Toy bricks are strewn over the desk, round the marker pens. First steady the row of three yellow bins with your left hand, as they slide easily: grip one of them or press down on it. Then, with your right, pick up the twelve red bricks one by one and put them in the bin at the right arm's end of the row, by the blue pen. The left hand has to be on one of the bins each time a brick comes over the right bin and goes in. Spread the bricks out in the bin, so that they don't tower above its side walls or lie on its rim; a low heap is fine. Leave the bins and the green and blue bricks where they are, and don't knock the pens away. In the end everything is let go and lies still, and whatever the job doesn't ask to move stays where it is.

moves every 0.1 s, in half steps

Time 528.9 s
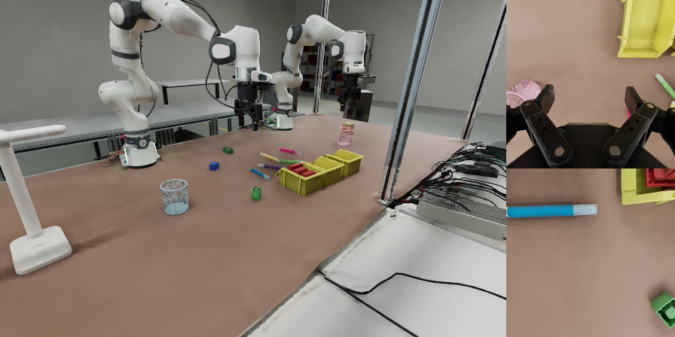C523 R497567502500600500560500420085e391463545 L620563580502600500421501439085e581471692

L488504516
L492502515
L495498512
L498496507
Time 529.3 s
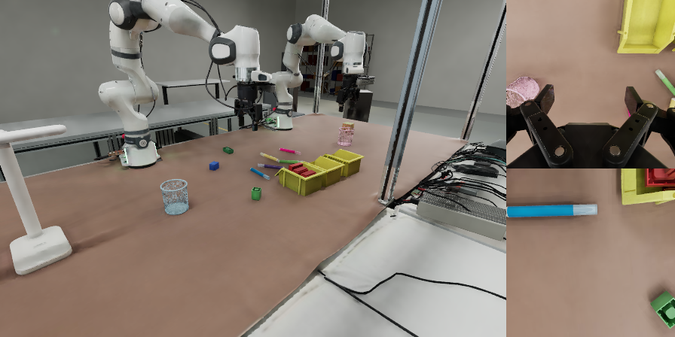C523 R497567502500600500560500420085e391463545 L619564582500600501421500439085e580470693

hold
hold
L501502496
L502504493
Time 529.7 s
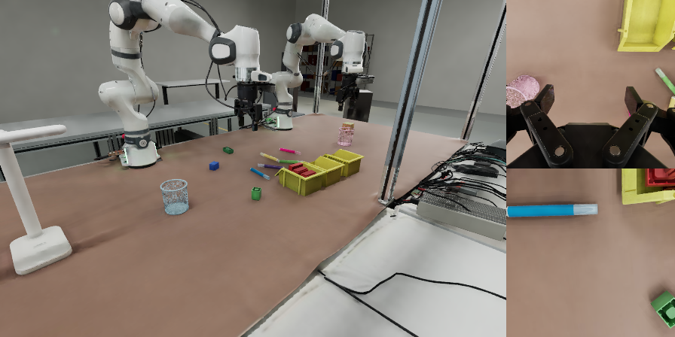C523 R497567502500600500560500420085e391463545 L618563583500600501421500439085e580469694

L502504493
L502504493
L503502495
L503502495
L501504496
L501504496
L501504497
L501504497
L501502497
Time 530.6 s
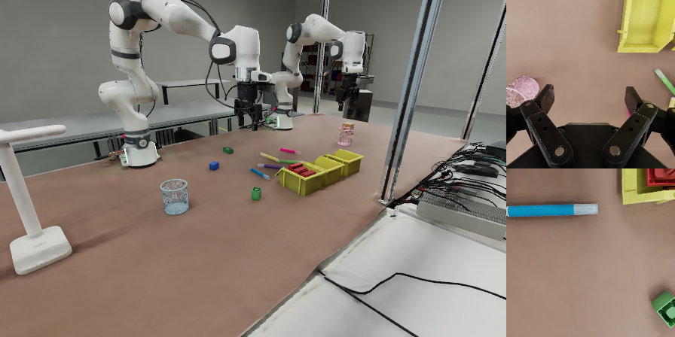C523 R497567502500600500560500420085e391463545 L618564582500600500421500439085e580469694

hold
hold
hold
hold
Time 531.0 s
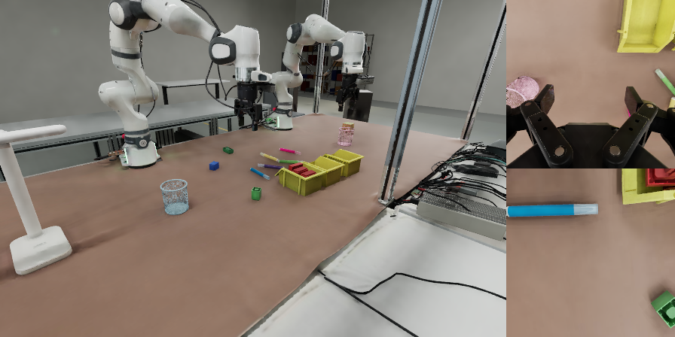C523 R497567502500600500560500420085e391463545 L618564582500600500421500439085e580470693

hold
hold
hold
hold
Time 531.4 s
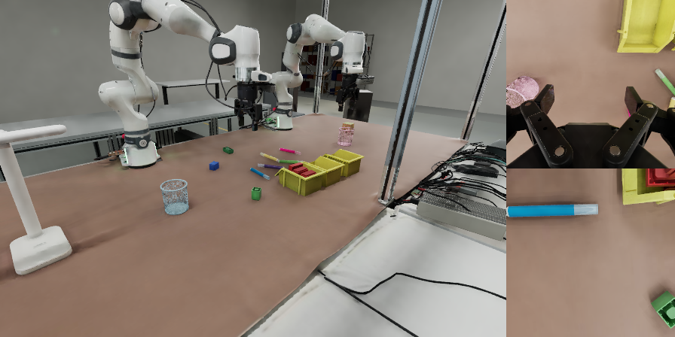C523 R497567502500600500560500420085e391463545 L618564582500600500421500439085e580470693

done
